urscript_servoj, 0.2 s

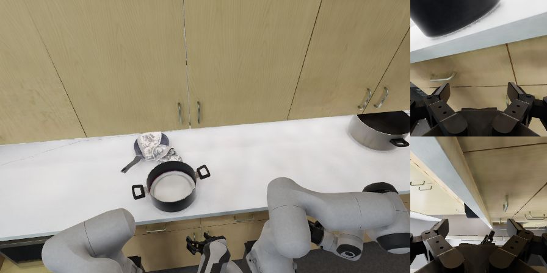R joints -100 79 12 -105 24 89 -122, 175 -469 -57, 50 86 15, 2 16 -99, 85. L joints 21 -82 -136 -129 -22 135 -143, 163 -19 -50, 81 41 -41, 26 -89 -38, 85. Camera -373 10 1149, 70 -9 -71, -13 -99 0
servoj([-1.7393, 1.3738, 0.2049, -1.8269, 0.4172, 1.5536, -2.1313]) # right
rq_move(1) # right
servoj([0.3704, -1.4375, -2.3753, -2.2460, -0.3807, 2.3632, -2.5041]) # left
rq_move(0) # left

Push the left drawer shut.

halt
